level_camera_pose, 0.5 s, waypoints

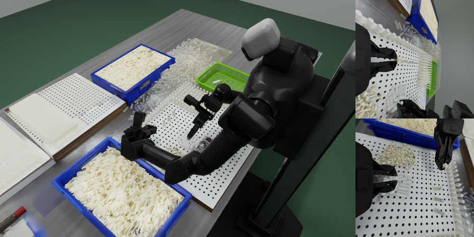R 67 1025 823, -39 92 -9, 47 28 84, 13. L -126 1008 881, 40 50 76, 88 0 -47, 3. Camera 1075, 0 73 69, 100 0 0
R517756456461592491547528584013 L469752470540550576588500453003

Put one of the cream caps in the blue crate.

R517756456461592491547529583000 L450748426501555584600495503000
